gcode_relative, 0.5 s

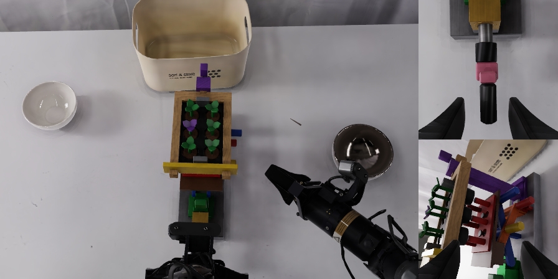R 325 -139 167, 72 64 -27, 8 -47 -88, 53. L 188 9 88, 35 -1 -94, -8 -100 -2, 38. Camera -3 -4 968, 45 -1 -89, -3 -100 0

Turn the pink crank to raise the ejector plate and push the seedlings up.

T1 G91 G1 X0.0 Y0.0 Z0.0 A0.0 B0.0 C0.0 S53.6
T2 G91 G1 X0.1 Y-0.5 Z0.0 A0.0 B0.0 C0.0 S37.4
